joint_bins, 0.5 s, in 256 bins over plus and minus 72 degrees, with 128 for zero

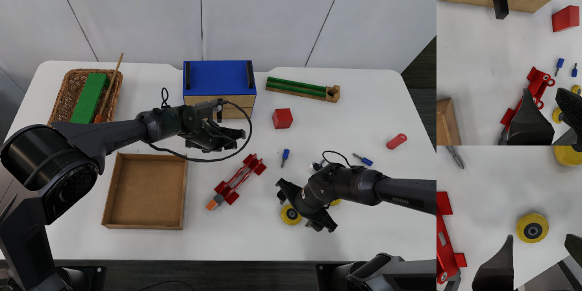R joints 27 89 -26 -6 31 79, 166 -225 55, -1 0 -100, -72 -69 0, 77. L joints -38 117 -74 -38 26 -4, 338 -40 106, 19 -50 -84, -10 -87 49, 40. Camera 0 10 733, 47 -4 -88, -2 -100 3

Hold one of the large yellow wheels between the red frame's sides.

128 128 128 128 128 129 198 128 127 130 122 125 130 103
